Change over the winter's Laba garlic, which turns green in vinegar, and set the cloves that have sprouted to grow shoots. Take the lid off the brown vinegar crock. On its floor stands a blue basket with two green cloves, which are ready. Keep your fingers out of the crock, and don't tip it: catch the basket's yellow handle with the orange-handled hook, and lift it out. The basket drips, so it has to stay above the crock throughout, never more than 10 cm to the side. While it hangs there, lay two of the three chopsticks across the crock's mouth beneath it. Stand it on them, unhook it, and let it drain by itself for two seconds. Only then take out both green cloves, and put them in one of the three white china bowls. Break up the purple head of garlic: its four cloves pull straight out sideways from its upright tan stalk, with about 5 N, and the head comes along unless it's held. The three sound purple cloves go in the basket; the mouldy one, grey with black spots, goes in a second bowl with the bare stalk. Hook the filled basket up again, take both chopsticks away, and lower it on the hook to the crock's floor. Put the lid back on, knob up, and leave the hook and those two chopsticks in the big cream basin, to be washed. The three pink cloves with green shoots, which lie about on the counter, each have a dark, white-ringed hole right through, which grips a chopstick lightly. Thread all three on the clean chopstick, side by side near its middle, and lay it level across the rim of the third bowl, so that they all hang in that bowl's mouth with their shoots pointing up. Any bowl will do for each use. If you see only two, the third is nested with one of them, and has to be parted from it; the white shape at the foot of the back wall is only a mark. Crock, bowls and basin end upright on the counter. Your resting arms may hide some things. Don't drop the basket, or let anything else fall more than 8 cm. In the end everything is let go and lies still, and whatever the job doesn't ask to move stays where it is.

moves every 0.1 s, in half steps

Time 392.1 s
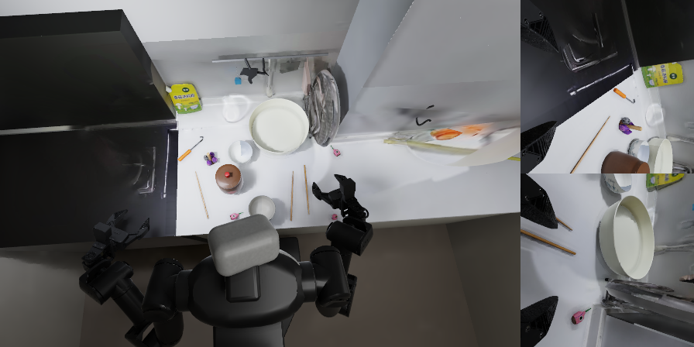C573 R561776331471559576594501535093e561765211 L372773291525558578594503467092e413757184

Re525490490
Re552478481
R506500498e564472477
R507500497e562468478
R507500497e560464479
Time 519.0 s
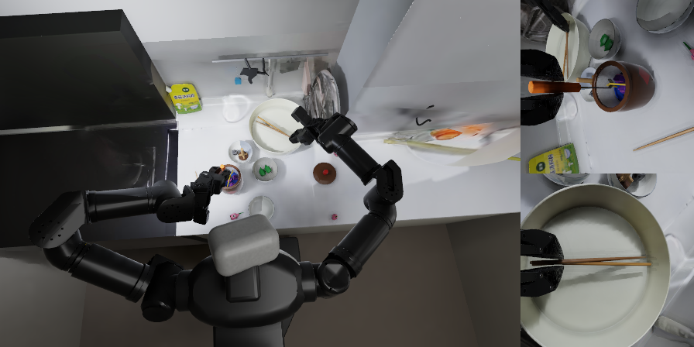C573 R529788381459587529558500582012e589706292 L459749329516579559403500526016e375661264

R501500502500500500511 L498548494
R502500499500502500505 L499538496
L499538498
L497542497
L480530501
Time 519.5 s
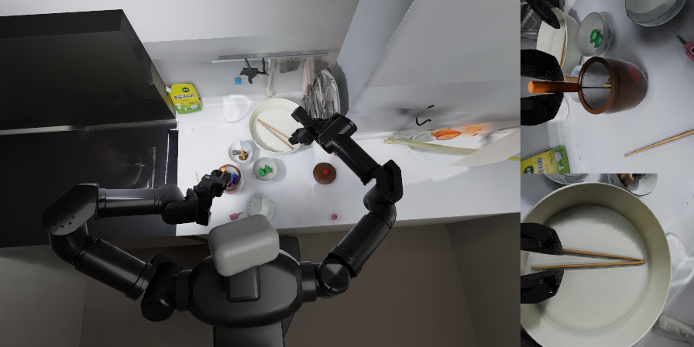C573 R529788381459587529558500581020e589706292 L459758330516579559403500526016e376665268

L461514506
L466464509
L482426507
L499400511
L500396510
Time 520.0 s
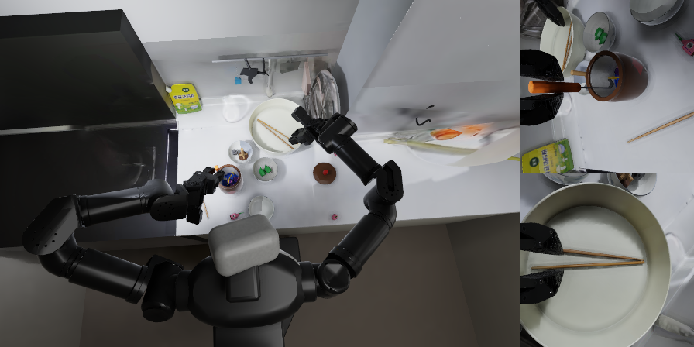C573 R529788381459587529558500581020e589706292 L453747329516581556404500526016e372661259

L502410509
L500424510e496486480
L499458506e497498490
L501482507
hold
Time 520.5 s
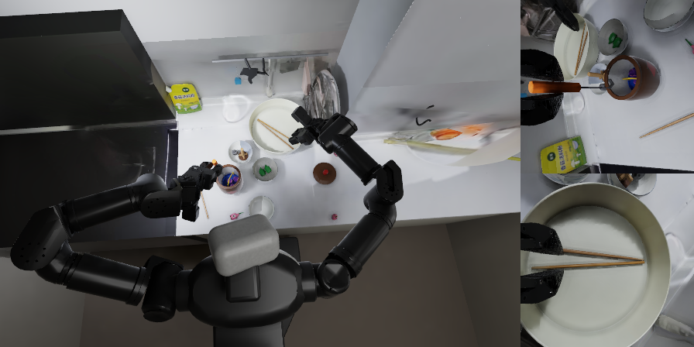C573 R530788381459587529558500581020e590706292 L454736330516580558404500526016e372658256

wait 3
R498474501 L521500519490482488490
R498448501 L543500537480464472490
R503414500504500502522 L565518561472446459490
R511398494504502502522 L578538571464434449490
R547434459509510508516 L585556573462432446490
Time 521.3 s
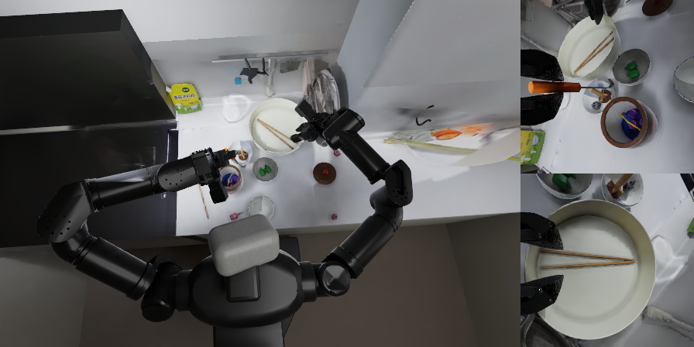C573 R531775380460587529560500580037e592700291 L466738341520586547406531485016e381658268

R574476427514516511506 L588564573462432446490
R602520404510522512500 L588570573462432446490
R588526403511520514500 L589570572462432446490
R588542405512520511500 L589570572462432446490
R586558407509518511500 L590568573463432445490
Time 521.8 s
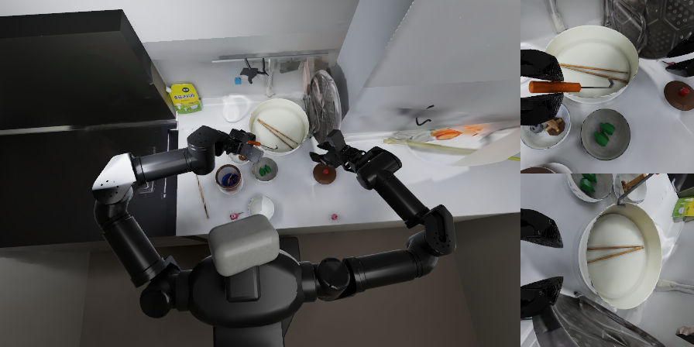C573 R553773361457575550573497568042e615699257 L488755361538586535461549422016e397677290

R583576402506518511500 L590568573462432443490
R584582406508518509500 L589568572460432445490
R568576419503514507500 L588570573460432445490
R557568431501512507500 L589570572459430443490e594620511
R529536463501506504500 L572560560465442454490
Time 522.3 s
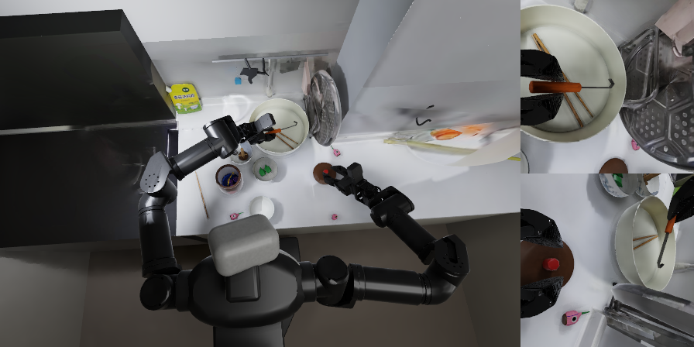C573 R571790340457566561582500557042e619693235 L511774382557572539542514411016e418707298

R518522481 L561548546471454461490
L534522526485474479490
L511508504495492494490
hold
hold
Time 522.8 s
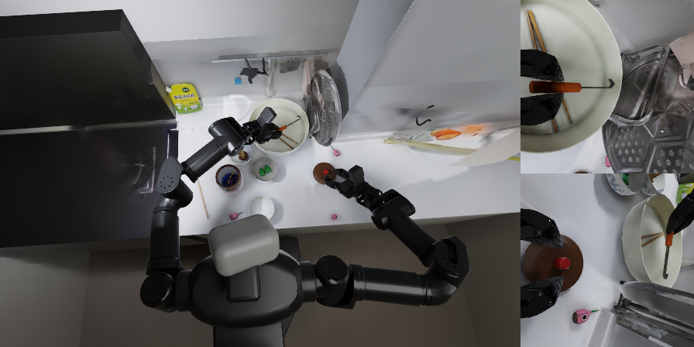C573 R572791339458567561582500557042e619693235 L517778387560568541557500418016e427715297

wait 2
R498510507 L503516497
R494520512 L504532499
R489528514 L502556499
R489532514 L500570497
R489530512 L498560494
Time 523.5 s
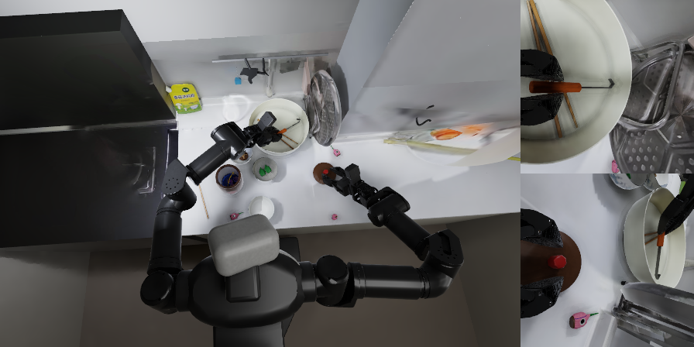C573 R570796343458567561582500557042e619696239 L518787387560568542557500418016e429719296

R492526512 L499542496
R497516505500500500460 L500518500501502502514
R500506500500500500460 L500508500501502502514
R500502497497500500469 L500504500500500500511
R502502499499500498480 L499502498500500500505
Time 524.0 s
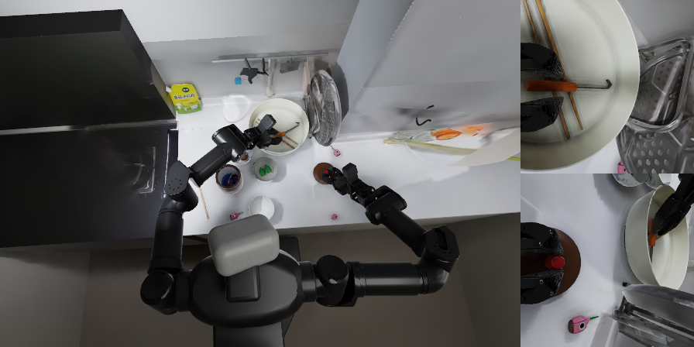C573 R569799344458567561582500557021e619698242 L518792387560568542557500418027e431721296

R502502499500500500480 L500502497
R500502497500502500480
hold
hold
hold
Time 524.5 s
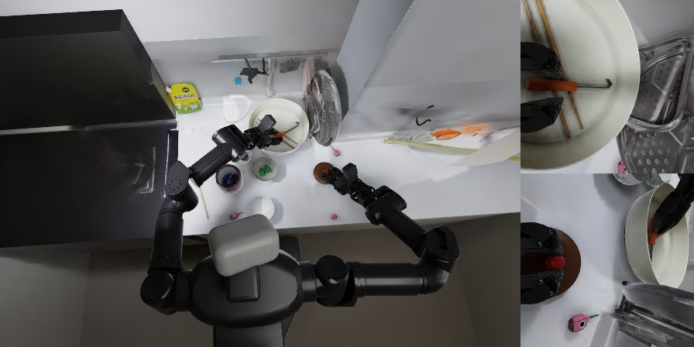C573 R569799344458567562583499556021e619698242 L518792386560568542557500418028e430720296

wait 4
R499478498 L500474500
R496456498 L500450500
R463422505503494500490 L500414500502498499496
R426396511504490502490 L496394495
R405388510507490502490 L479410452497486500500
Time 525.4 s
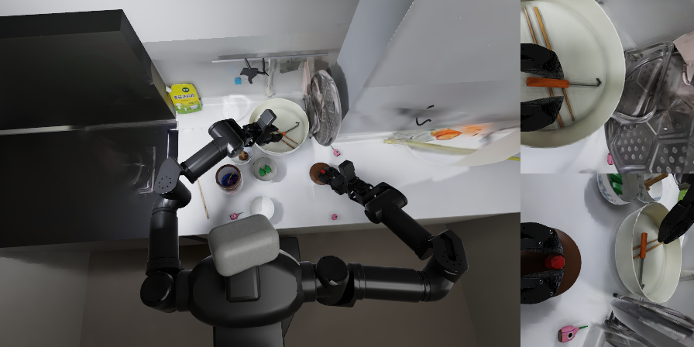C573 R563789341457569558581502559021e619694238 L517779384559569541558499418026e425715297

R404390508507490502490 L462434412494474502500
R400396504507486502490 L457454383490474500500
R400396507508486501490 L457456383492472499500
R390408504507482502490 L448464388493472501500
R383418502507476502490 L440474389490472500500e436532462
